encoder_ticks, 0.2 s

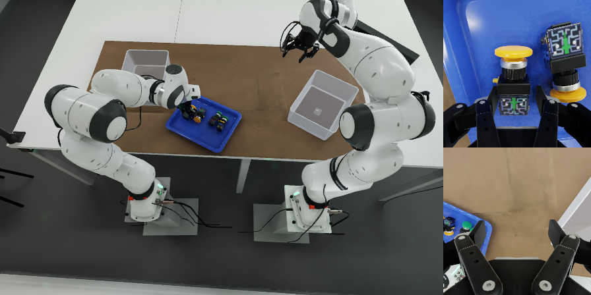R joints 3 -8 5 -109 16 106 11, 525 -261 299, 3 27 -96, -11 -96 -27, 78. L joints -24 -8 -4 -152 -3 145 11, 383 230 19, 0 -2 -100, -56 -83 2, 52. Camera -301 4 1078, 43 3 -90, 5 -100 -1
2078,1956,2107,806,2235,3249,2175,78,1776,1952,1998,321,2016,3694,2170,52

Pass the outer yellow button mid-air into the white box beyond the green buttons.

2078,1956,2107,806,2235,3249,2175,78,1774,1945,1998,317,2015,3690,2171,48
